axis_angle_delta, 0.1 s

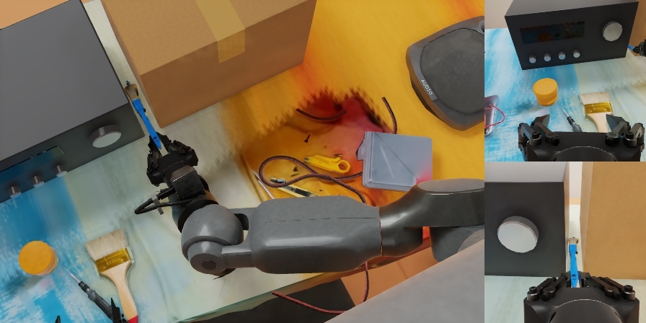R 527 -1 45, 83 5 -56, 5 -100 0, 14. L 283 225 99, 79 -10 -61, -14 -99 -2, 89. Camera 125 16 1120, 26 -13 -96, -45 -90 0

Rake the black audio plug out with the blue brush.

right position: -2.9 0.0 -0.1; rotation: 0.15 0.88 0.45 1.0; gripper: 0.0
